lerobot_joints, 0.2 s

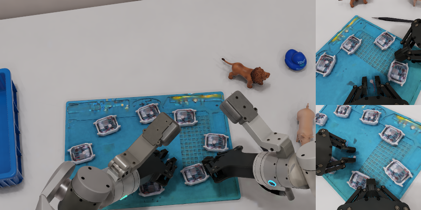R joints 20 33 -46 -84 46 37 8, 456 -66 28, 41 56 -72, 59 -76 -25, 0. L joints -24 25 51 -78 -24 30 -17, 478 8 20, 44 -59 -68, -80 -60 0, 17. Camera 126 76 911, 47 -7 -88, -14 -99 0
{"right_j1.pos": 19.9, "right_j2.pos": 32.8, "right_j3.pos": -46.4, "right_j4.pos": -83.8, "right_j5.pos": 46.3, "right_j6.pos": 37.3, "right_j7.pos": 8.4, "right_grip.pos": 0, "left_j1.pos": -24.5, "left_j2.pos": 24.6, "left_j3.pos": 50.8, "left_j4.pos": -78.3, "left_j5.pos": -23.7, "left_j6.pos": 29.9, "left_j7.pos": -17.1, "left_grip.pos": 23}

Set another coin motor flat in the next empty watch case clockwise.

{"right_j1.pos": 19.9, "right_j2.pos": 32.4, "right_j3.pos": -46.8, "right_j4.pos": -82.9, "right_j5.pos": 46.1, "right_j6.pos": 36.7, "right_j7.pos": 8.8, "right_grip.pos": 0, "left_j1.pos": -24.5, "left_j2.pos": 24.2, "left_j3.pos": 51.2, "left_j4.pos": -77.3, "left_j5.pos": -23.4, "left_j6.pos": 29.3, "left_j7.pos": -17.3, "left_grip.pos": 24}
